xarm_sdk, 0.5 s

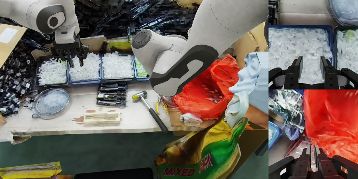R 509 -200 60, 23 -39 -89, -86 -52 1, 7. L 648 185 106, -1 0 -100, 0 100 0, 30. Camera -124 -13 727, 69 -4 -72, -8 -100 -2
right.set_servo_cartesian([509.4, -200.3, 59.7, 179.5, -26.9, -58.6])
right.set_gripper_position(74)
left.set_servo_cartesian([648.0, 185.3, 105.5, -180.0, -0.4, -179.8])
left.set_gripper_position(304)

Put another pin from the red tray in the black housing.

right.set_servo_cartesian([521.6, -197.8, 39.4, 179.8, -35.4, -61.7])
right.set_gripper_position(76)
left.set_servo_cartesian([648.1, 185.3, 105.5, -180.0, -0.5, -179.8])
